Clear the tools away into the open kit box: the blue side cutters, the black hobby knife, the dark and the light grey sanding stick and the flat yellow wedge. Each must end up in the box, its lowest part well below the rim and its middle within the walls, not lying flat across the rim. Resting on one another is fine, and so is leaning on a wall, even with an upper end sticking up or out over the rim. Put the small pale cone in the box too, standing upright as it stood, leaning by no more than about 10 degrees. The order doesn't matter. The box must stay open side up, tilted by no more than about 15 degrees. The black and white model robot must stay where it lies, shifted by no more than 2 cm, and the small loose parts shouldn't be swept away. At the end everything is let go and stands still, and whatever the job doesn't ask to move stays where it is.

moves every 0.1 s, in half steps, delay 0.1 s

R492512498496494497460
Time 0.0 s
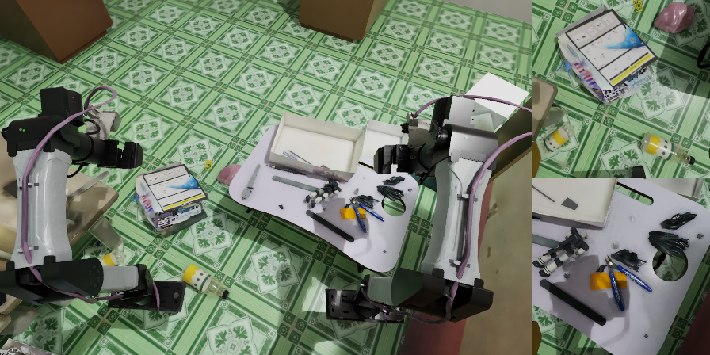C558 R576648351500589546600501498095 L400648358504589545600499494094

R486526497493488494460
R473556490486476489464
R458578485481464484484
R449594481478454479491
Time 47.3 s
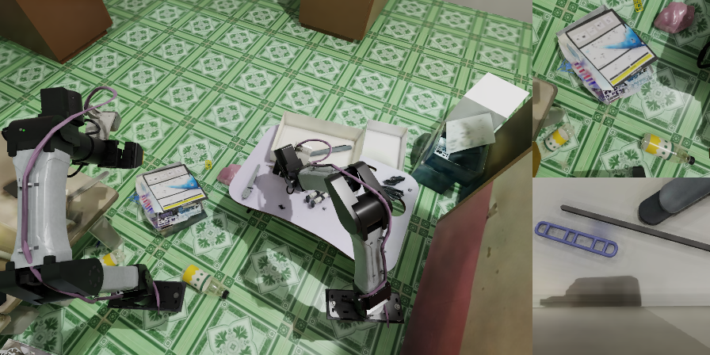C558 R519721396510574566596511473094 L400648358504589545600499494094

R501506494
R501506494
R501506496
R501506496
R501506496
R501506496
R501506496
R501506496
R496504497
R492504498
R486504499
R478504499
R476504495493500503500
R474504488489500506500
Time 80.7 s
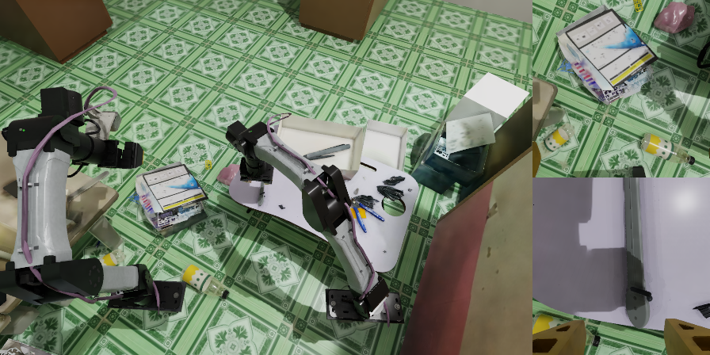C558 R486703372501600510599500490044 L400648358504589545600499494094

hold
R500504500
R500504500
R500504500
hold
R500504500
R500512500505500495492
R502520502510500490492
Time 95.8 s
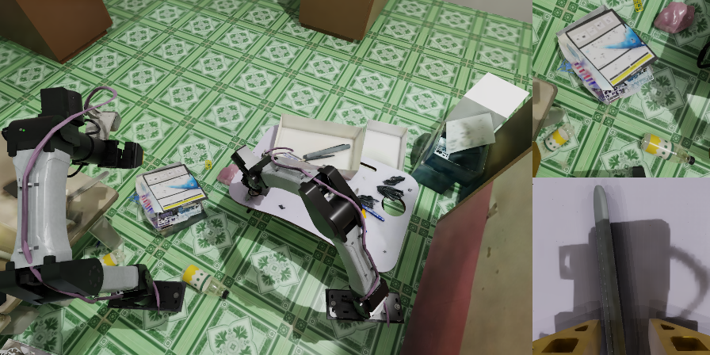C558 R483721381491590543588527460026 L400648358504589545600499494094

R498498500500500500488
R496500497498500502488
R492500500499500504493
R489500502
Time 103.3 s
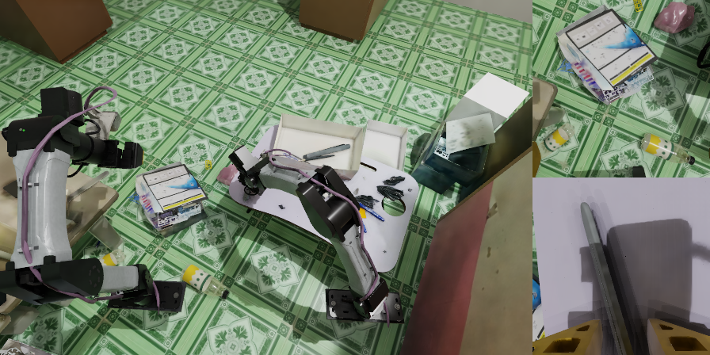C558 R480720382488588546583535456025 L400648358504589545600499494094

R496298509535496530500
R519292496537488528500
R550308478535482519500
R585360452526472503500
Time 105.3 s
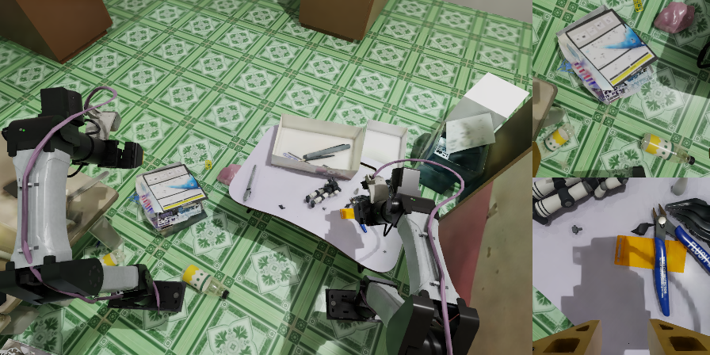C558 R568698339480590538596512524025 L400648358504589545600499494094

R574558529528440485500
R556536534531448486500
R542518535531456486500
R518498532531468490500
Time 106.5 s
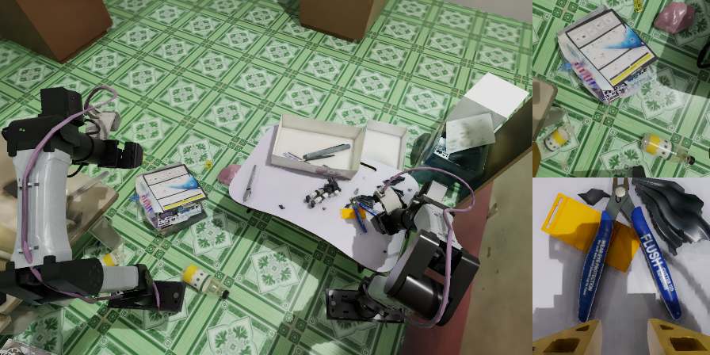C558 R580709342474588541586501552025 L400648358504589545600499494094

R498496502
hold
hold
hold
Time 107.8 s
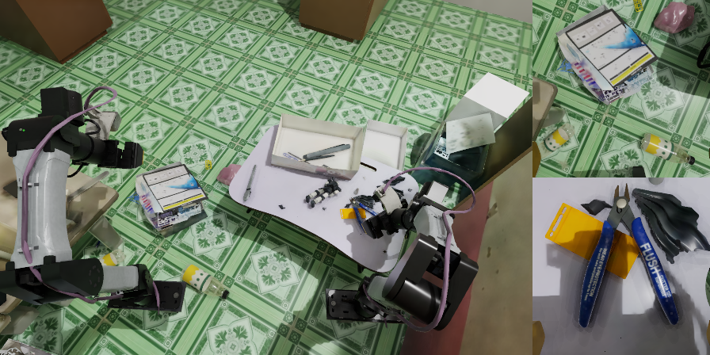C558 R580709342474587542585500552091 L400648358504589545600499494094

hold
R499508506
R497518514498498500500
R491534523500496500500
R487546532500492500500
R485550534502494500500
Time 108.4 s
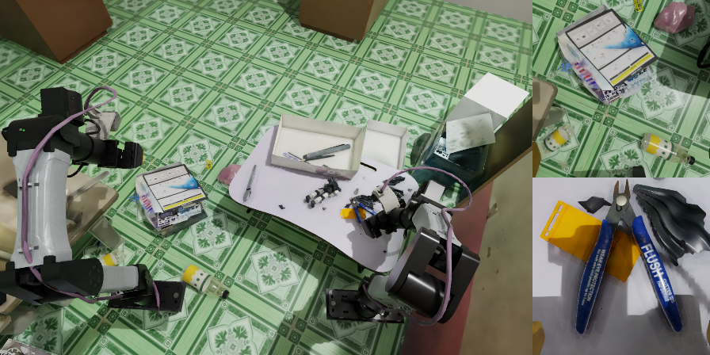C558 R579713345473588540584502554091 L400648358504589545600499494094

R485552532
R488542526
R493532523
R498518518505500497500
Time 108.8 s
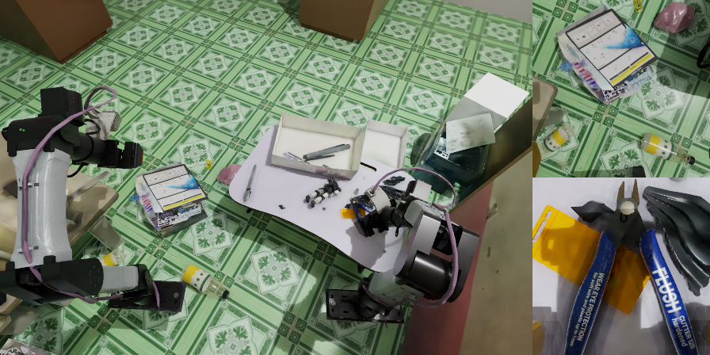C558 R577720348471588539583503555091 L400648358504589545600499494094

R500510512
R497506505
R496506501
R496506499
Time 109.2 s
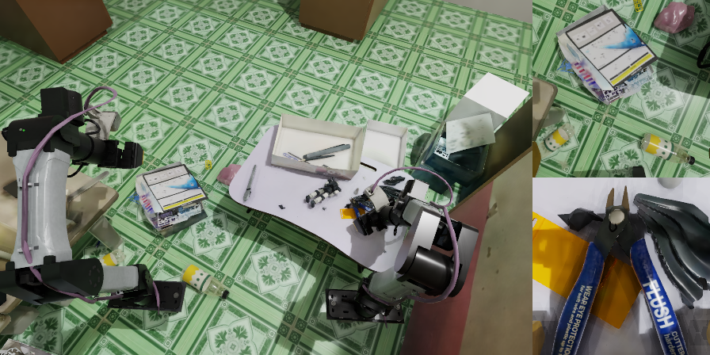C558 R577721350473587540584501555091 L400648358504589545600499494094

R496506497
R496504497
R498502498
R498502500
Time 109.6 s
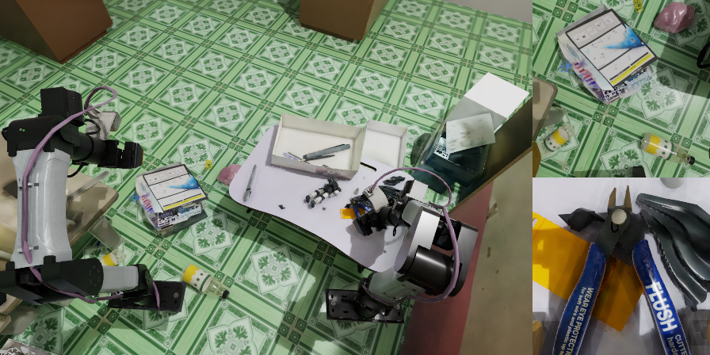C558 R577721349472587540583501555091 L400648358504589545600499494094

hold
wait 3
R500500500500500500460
R500500500500500500460
R500500500500500500460
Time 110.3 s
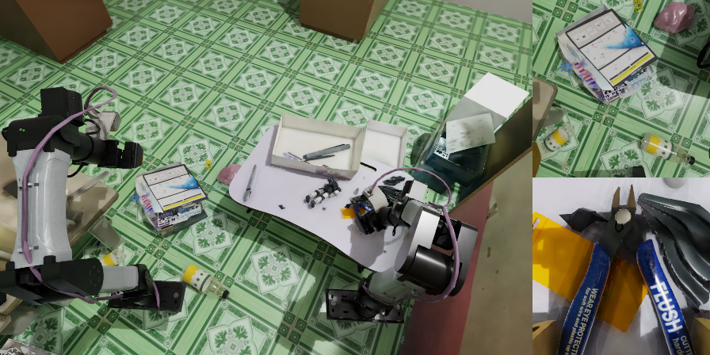C558 R577721349472587540583501555052 L400648358504589545600499494094

R500500500500500500460
R500500500500500500460
R500500500500500500460
R500500500500500500460
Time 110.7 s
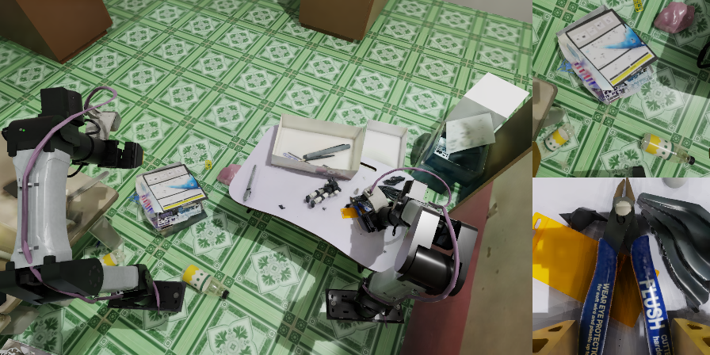C558 R577721349472587540583501555051 L400648358504589545600499494094

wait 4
R500482500502500498490
R500466500504500499490
R502432502511500496490
R503402507516500493490
R507378514520500492490
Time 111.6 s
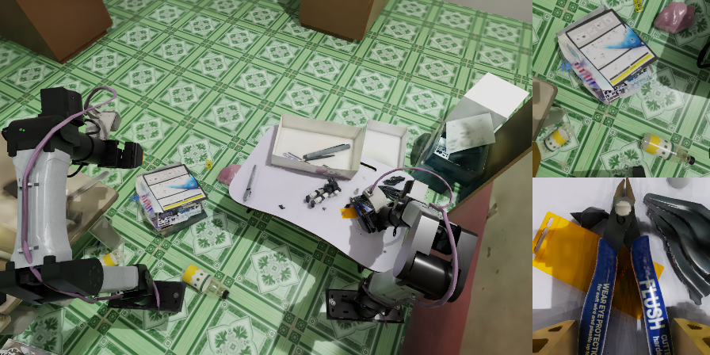C558 R576716348473587542583499555051 L400648358504589545600499494094

R507372516520500492490
R505376513516498493490
R501382513513496495490
R501384523511492494490
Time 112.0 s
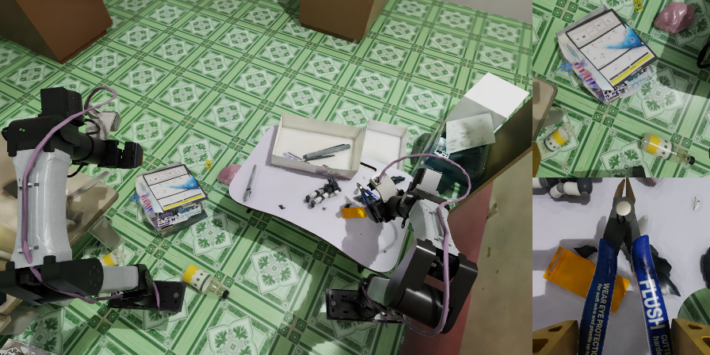C558 R578698352478584550583490555051 L400648358504589545600499494094

R502384531511490494490
R501390545511484494490
R501400553507480495490
R501418566503476496490
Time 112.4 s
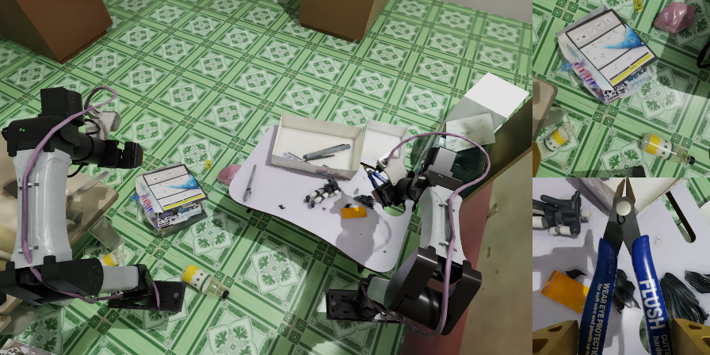C558 R580680361478582553579483559051 L400648358504589545600499494094

R500426571503474496490
R499430575502472498490
R499430575502470498490
R494434578502468498490
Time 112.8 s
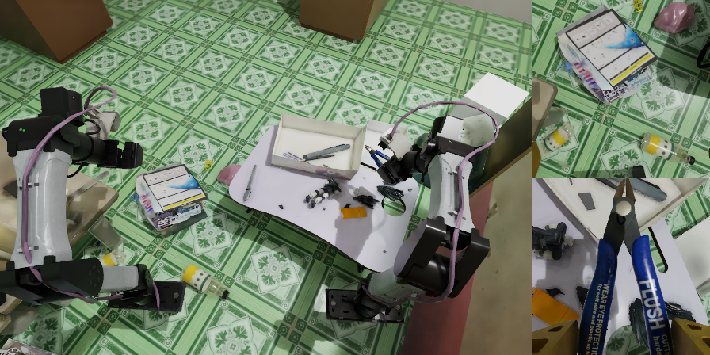C558 R582672373474583550573482566051 L400648358504589545600499494094

R488440577502466498490
R476458577502464500490
R466470575502464502490
R453494570502464502490
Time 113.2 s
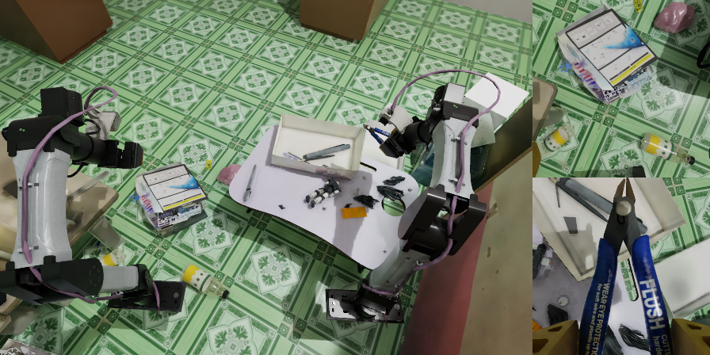C558 R582666389469583546562480576051 L400648358504589545600499494094

R444508566502464502490
R435524558504466503490
R431532555505468503490
R432538551505470503490
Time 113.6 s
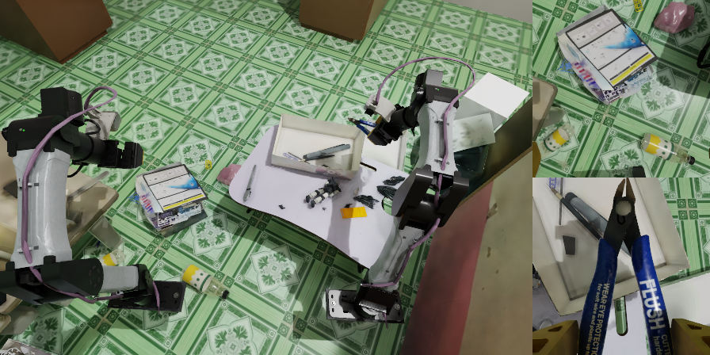C558 R573672399462584538548483586051 L400648358504589545600499494094

R433538558509472504490
R438542561511472504490
R443548558511474504490
R450558553509476504490
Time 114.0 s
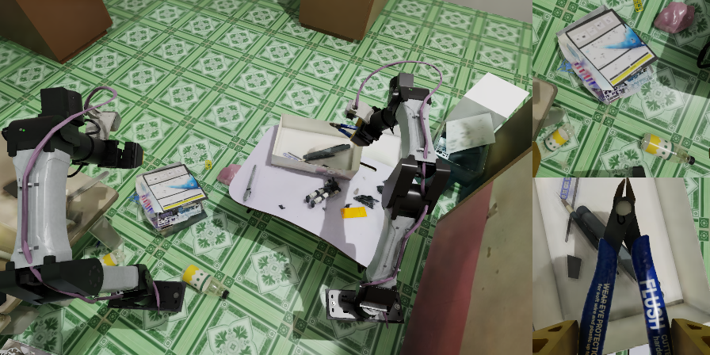C558 R563683407456584532537485592051 L400648358504589545600499494094

R457564548507478504490
R465570540503482505490
R473574533499484504490
R483578525495486503490
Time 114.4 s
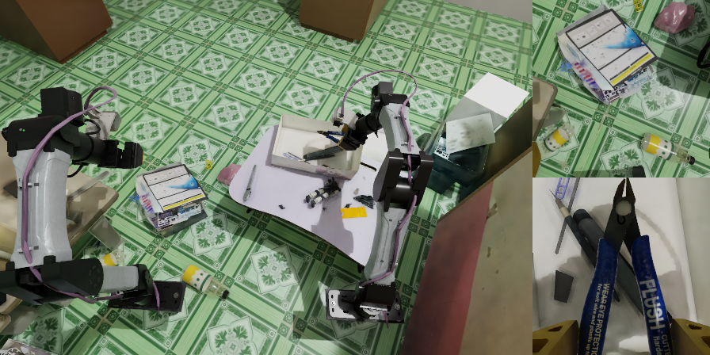C558 R557698411454585525530489595051 L400648358504589545600499494094

R488580518493488503490
R491576512493488503490
R494570509493490503490
R494550509495492503490
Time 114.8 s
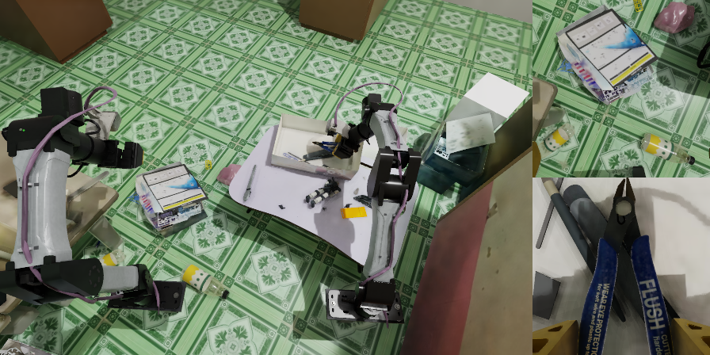C558 R556714413453587516526496597051 L400648358504589545600499494094

R496532507498492502490
R496510507502494502490
R495494505504494503490
R496490501
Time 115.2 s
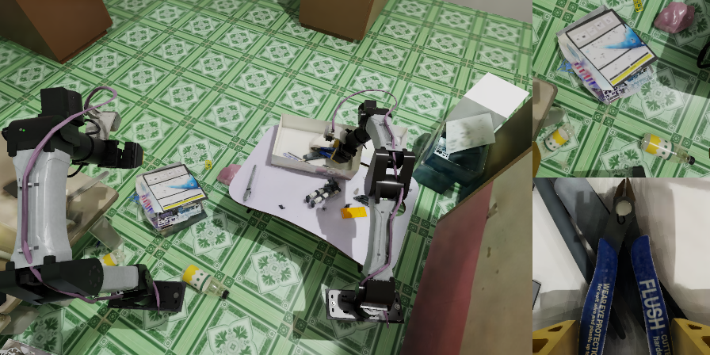C558 R556719413453587514524498597051 L400648358504589545600499494094

R496490501
R496490501
R496490501
R496490501
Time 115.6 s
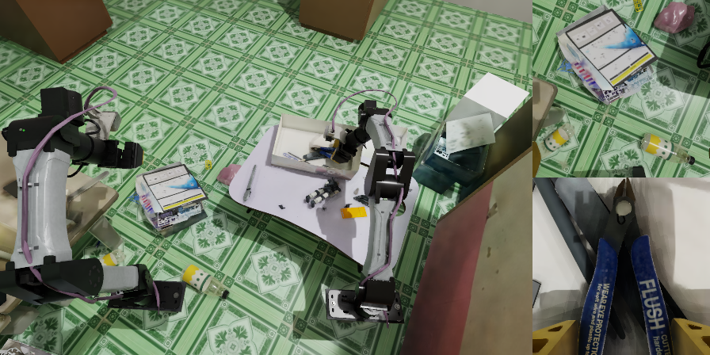C558 R556719413453587514524497597051 L400648358504589545600499494094

R496490501
R496494501
R496496499
hold
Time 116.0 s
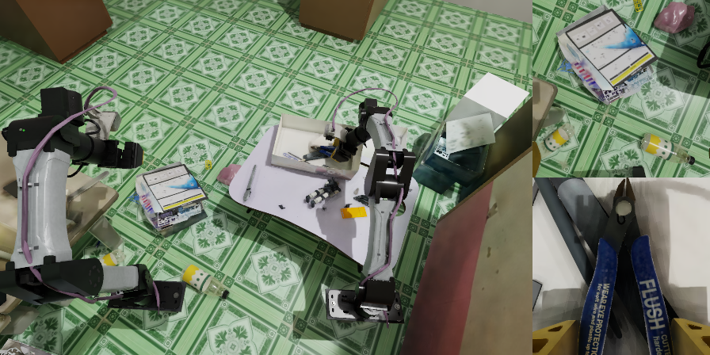C558 R556718414452586515522496597051 L400648358504589545600499494094

R498504498
R500504498
R500504500
R500504500
hold
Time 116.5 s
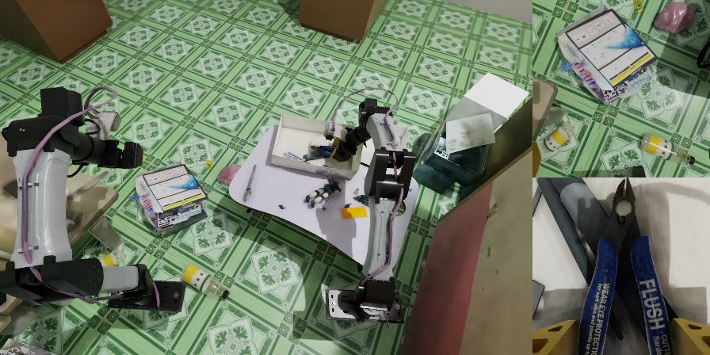C558 R556718413451586514522497597051 L400648358504589545600499494094

hold
hold
hold
R500498500500500500535
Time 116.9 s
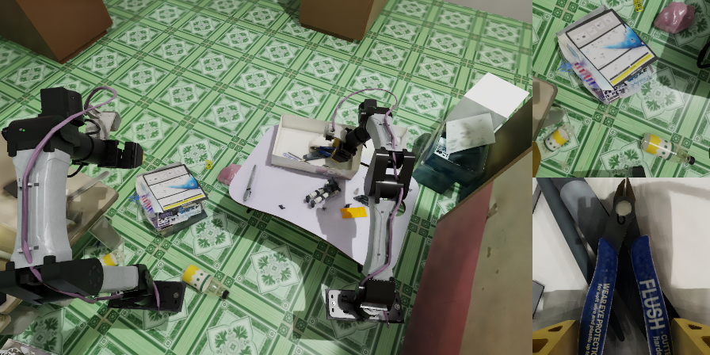C558 R556718413451586514522497597051 L400648358504589545600499494094

R500498500500500500535
R500498500500500498530
hold
hold
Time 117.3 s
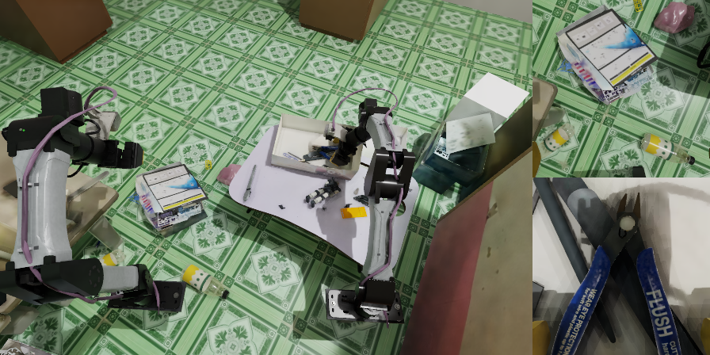C558 R556718414451586514522497597084 L400648358504589545600499494094

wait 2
R502486498502502498500
R502470498504502499500
R502430500513504499500
R503388505522506501500
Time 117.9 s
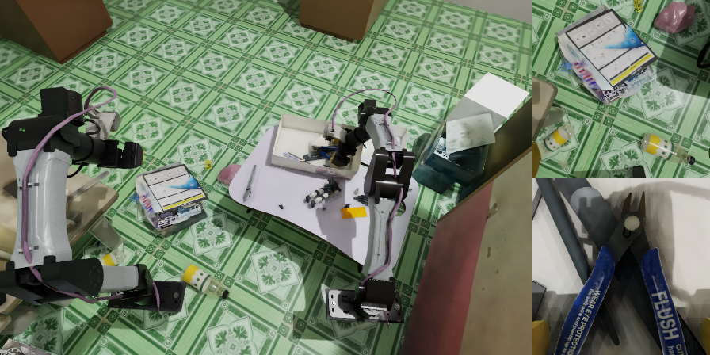C558 R555717413451586514522497597084 L400648358504589545600499494094

R506346499529506498500
R508320500535506497500
R518332471529502488500
R527358440520498482500
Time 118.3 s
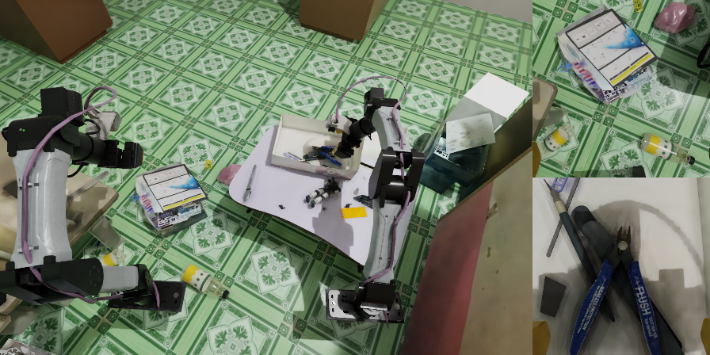C558 R555696413452584526523483596084 L400648358504589545600499494094

R538408404504494472500
R546442385495488464500
R551474374488484459500
R553490370485482456500
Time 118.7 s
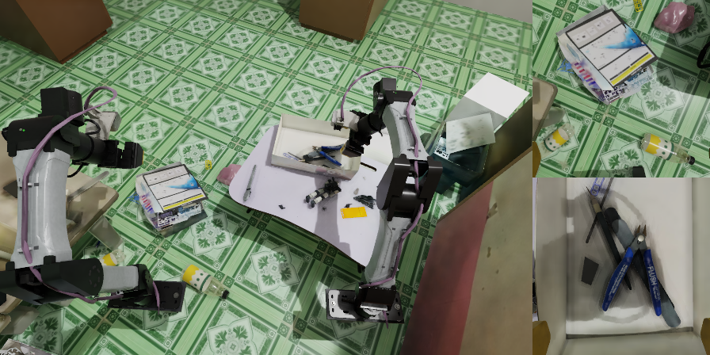C558 R558684397462590523516482597084 L400648358504589545600499494094

R556502369485482456500
R555508371487480456500
R555516372487480456500
R554522376487478456500
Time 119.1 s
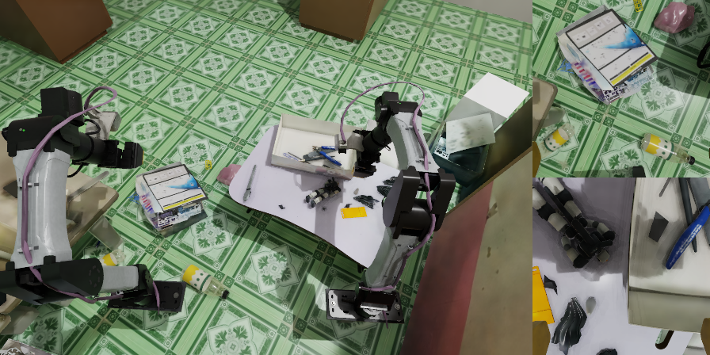C558 R564688374479598508502492600084 L400648358504589545600499494094

R552540384486480458500
R549554392488480461500
R543576421492484468500
R537590450499488475500
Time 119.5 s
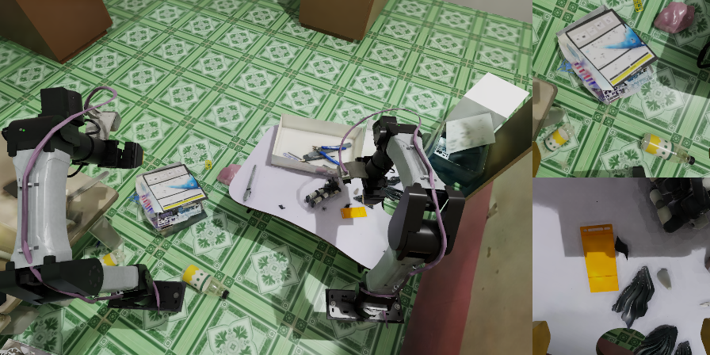C558 R569696356493600496494503600084 L400648358504589545600499494094

R527578487506492483500
R521562508511494488500
R518528520514496491500
R515514515510498492500
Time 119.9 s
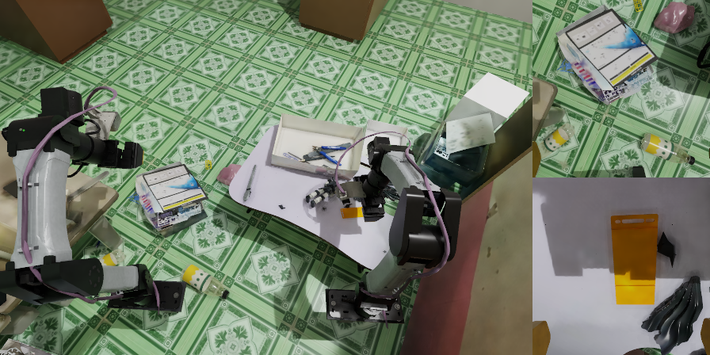C558 R571707354498600496491503600084 L400648358504589545600499494094

R512506509506498493500
R512504502501498494500
R509504498
R509504496
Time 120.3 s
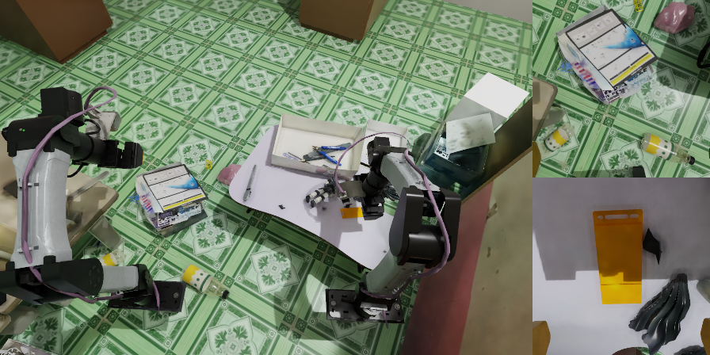C558 R571708355499600499490501600084 L400648358504589545600499494094

R507504495
R505504495
R503504495
hold
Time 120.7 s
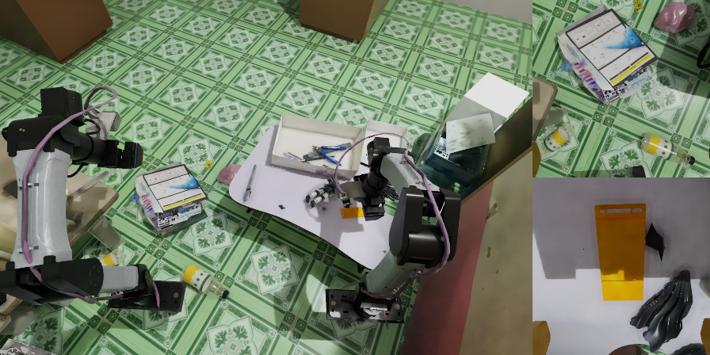C558 R572708354501600498490502599084 L400648358504589545600499494094

hold
hold
hold
R500512500502500500466
R500526500502500500466
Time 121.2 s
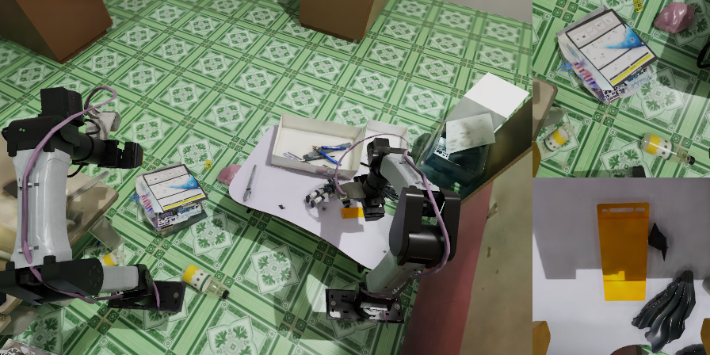C558 R572709354501600498489502599069 L400648358504589545600499494094

R498544500502502502482
R497552505
R498554510
R498548512
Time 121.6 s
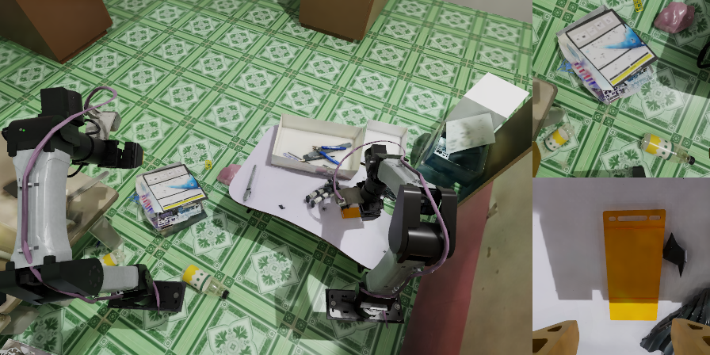C558 R572717353500600496489504599051 L400648358504589545600499494094

R497528514
R497512514
R498502512
R496500507
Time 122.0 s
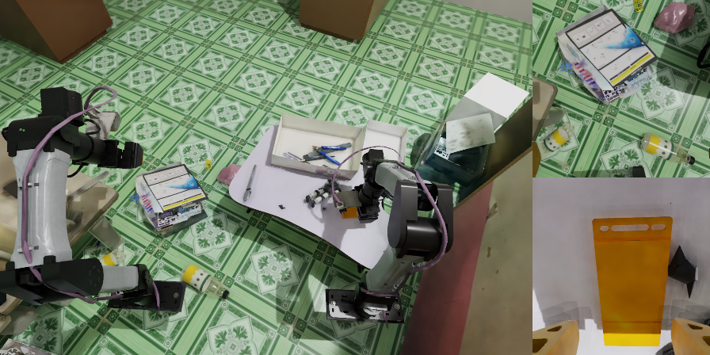C558 R572720354501600498489502599051 L400648358504589545600499494094

R497500504
R496500501
hold
hold
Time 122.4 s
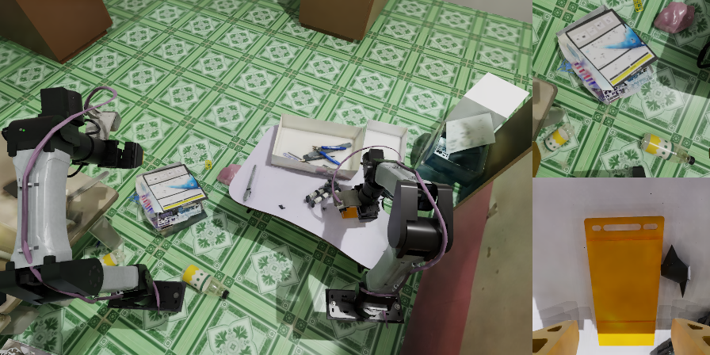C558 R572720354500600499489501599051 L400648358504589545600499494094

hold
hold
hold
R500504500
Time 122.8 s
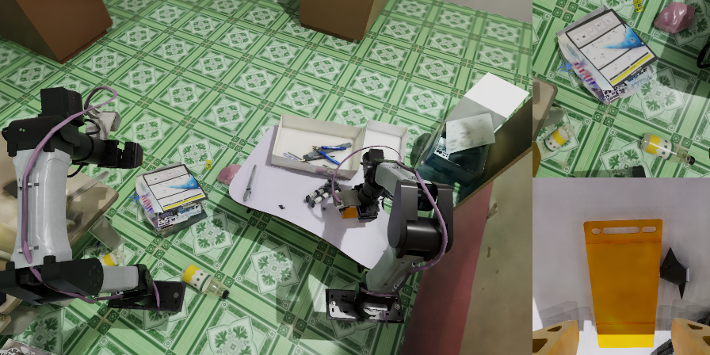C558 R572720354500600499490501599051 L400648358504589545600499494094

R502508500
R500512500
R500516500
R500516500
